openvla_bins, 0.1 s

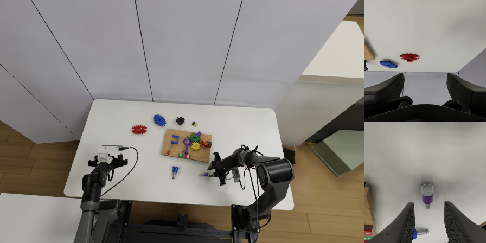R 148 265 1058, -50 49 72, 13 86 -49, 30. L -320 159 945, -4 -23 97, -100 1 -4, 69. Camera 1091, 1 -49 -87

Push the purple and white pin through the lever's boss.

127 130 131 128 128 128 77 128 128 128 128 128 128 177
